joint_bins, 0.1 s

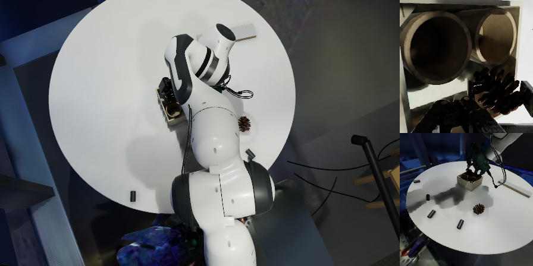R joints -10 36 -8 -91 41 106 -33, 651 -51 65, -1 59 -81, 3 81 59, 55. Camera 203 19 1212, 23 -10 -97, -38 -92 0

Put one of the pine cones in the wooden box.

128 128 128 127 128 129 127 42
